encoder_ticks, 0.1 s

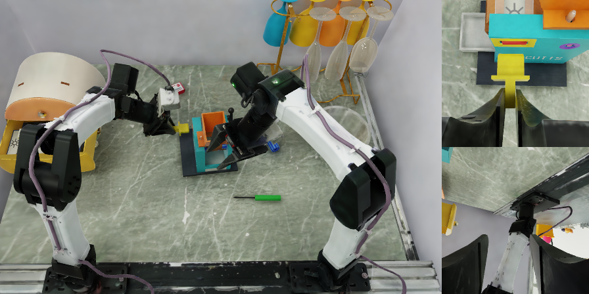R joints 34 102 99 -79 -25 94, 237 -22 228, -12 43 -90, -86 -49 -12, 44. L joints -13 109 79 -33 50 57, 391 102 121, 12 -82 -56, -99 -14 -1, 10. Camera -180 3 960, 52 -4 -85, -2 -100 3
2433,3207,3178,1147,1765,3119,44,1896,3288,2950,1673,2617,2693,10

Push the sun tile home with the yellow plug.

2433,3207,3178,1147,1765,3119,45,1895,3289,2951,1674,2637,2697,0
